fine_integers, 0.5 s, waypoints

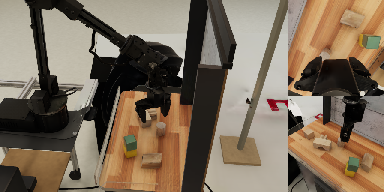R 284 -1 93, 1 0 -100, -89 -45 -1, 56. Camera 301 -599 613, -6 79 -61, 100 7 1
28384,-147,9256,-26727,16462,-210,5562

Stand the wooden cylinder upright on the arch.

30202,2393,6856,-27007,16151,20,5600
